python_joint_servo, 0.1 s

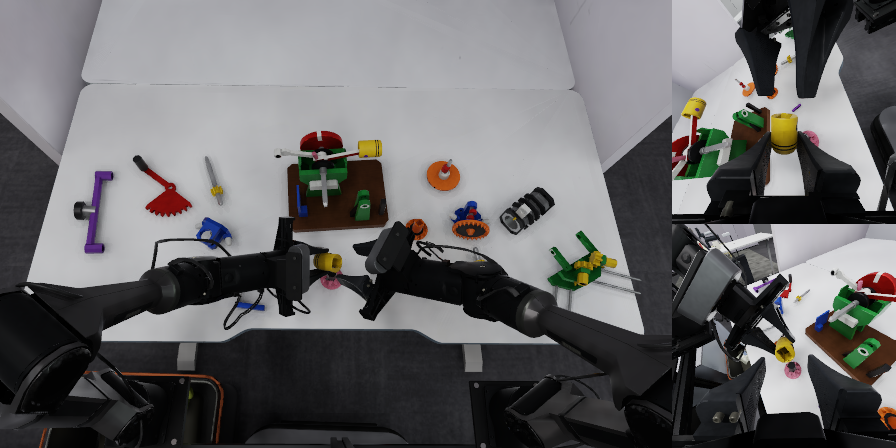R joints 36 83 -28 -70 -28 54, 221 -33 146, 31 77 -56, 88 -45 -13, 55. L joints -33 94 -29 54 -32 7, 238 22 110, 33 -75 -58, -87 0 -49, 32. Camera -1 3 849, 39 -1 -92, 1 -100 2
right.servo_j([0.623, 1.446, -0.493, -1.214, -0.482, 0.949])
right.gripper.move(0.055)
left.servo_j([-0.575, 1.645, -0.514, 0.941, -0.560, 0.119])
left.gripper.move(0.032)

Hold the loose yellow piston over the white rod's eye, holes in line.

right.gripper.move(0.056)
left.servo_j([-0.589, 1.643, -0.531, 0.929, -0.563, 0.124])
left.gripper.move(0.000)
